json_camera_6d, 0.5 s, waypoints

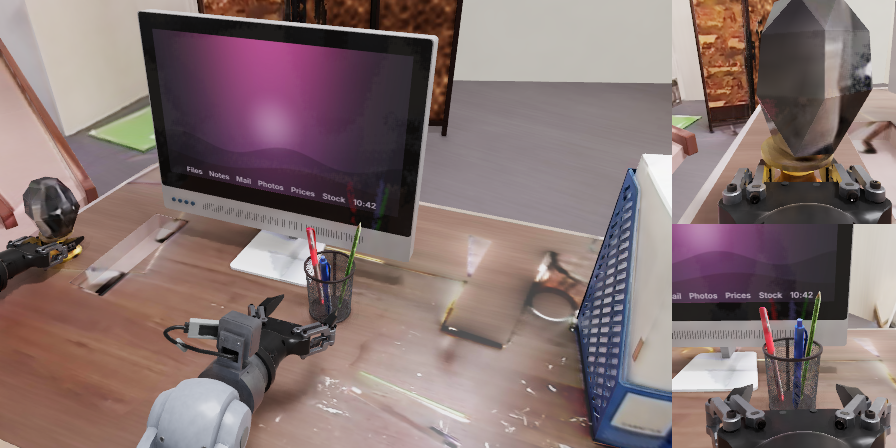R -41 123 809, 36 -30 88, 93 20 -31, 89. L -537 27 1072, 32 -31 89, 94 18 -28, 44. Camera 637, 0 -83 -55
{"right": {"position": [-0.041, 0.123, 0.809], "rotation": [0.085, -0.933, -0.349, 0.930, 0.200, -0.308], "gripper": 0.089}, "left": {"position": [-0.537, 0.027, 1.072], "rotation": [0.080, -0.934, -0.349, 0.942, 0.185, -0.279], "gripper": 0.044}}

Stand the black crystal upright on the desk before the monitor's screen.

{"right": {"position": [-0.041, 0.122, 0.809], "rotation": [0.084, -0.933, -0.350, 0.930, 0.200, -0.309], "gripper": 0.090}, "left": {"position": [-0.528, 0.013, 1.059], "rotation": [0.083, -0.934, -0.346, 0.937, 0.192, -0.293], "gripper": 0.000}}
